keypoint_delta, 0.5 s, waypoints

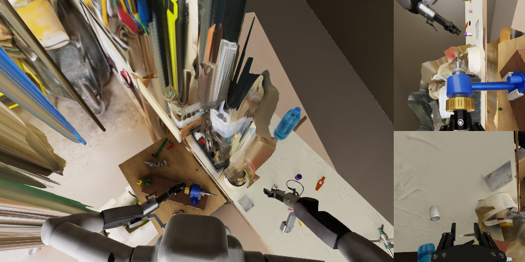R 362 1113 267, -27 83 49, -96 -28 -5, 35. L -60 1103 284, 84 1 54, -1 100 -1, 24. Camera 1202, 1 88 47, 100 -1 0

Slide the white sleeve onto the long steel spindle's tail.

R509510502537499502525512504 L500500500500476500500524500
